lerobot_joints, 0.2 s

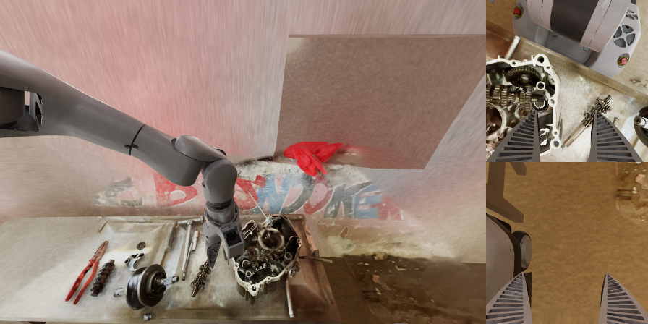R joints -94 -19 20 -119 8 -71 20, 150 -410 -120, 14 0 -99, -1 -100 0, 119. L joints -61 38 128 -130 -8 19 -58, 352 74 170, 0 -1 -100, -41 91 -1, 86. Base. Camera 42 23 721, 84 0 -54, 0 -100 0
{"right_j1.pos": -94.2, "right_j2.pos": -19.2, "right_j3.pos": 19.7, "right_j4.pos": -119.4, "right_j5.pos": 7.9, "right_j6.pos": -70.9, "right_j7.pos": 19.7, "right_grip.pos": 99, "left_j1.pos": -60.8, "left_j2.pos": 37.6, "left_j3.pos": 128.4, "left_j4.pos": -130.2, "left_j5.pos": -8.4, "left_j6.pos": 19.0, "left_j7.pos": -57.6, "left_grip.pos": 71, "forward.pos": 0.0, "left.pos": 0.0, "turn_left.pos": 0.0}

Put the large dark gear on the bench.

{"right_j1.pos": -94.2, "right_j2.pos": -19.2, "right_j3.pos": 19.7, "right_j4.pos": -119.4, "right_j5.pos": 7.9, "right_j6.pos": -70.9, "right_j7.pos": 19.7, "right_grip.pos": 99, "left_j1.pos": -56.1, "left_j2.pos": 27.2, "left_j3.pos": 121.7, "left_j4.pos": -126.4, "left_j5.pos": -13.7, "left_j6.pos": 27.9, "left_j7.pos": -57.7, "left_grip.pos": 75, "forward.pos": 0.0, "left.pos": 0.0, "turn_left.pos": 0.0}
